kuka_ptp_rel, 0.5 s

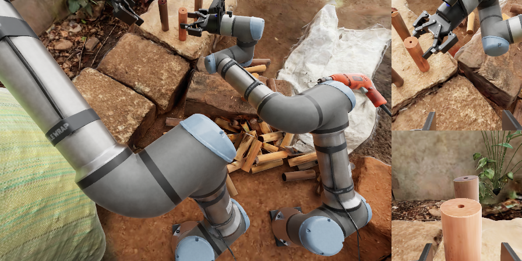R joints -71 -150 -55 4 130 -10, 883 141 245, 46 84 -28, 86 -50 -8, 70. L joints -59 -121 -37 -120 58 106, 699 309 457, 17 -52 -84, -95 -30 0, 67. Camera 190 234 924, 29 -11 -95, -12 -99 7

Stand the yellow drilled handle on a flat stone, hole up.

R: PTP_REL {A1 -6.83, A2 7.99, A3 -10.24, A4 -16.79, A5 4.96, A6 14.64}
R: GRIP(65.2)
L: GRIP(67.2)
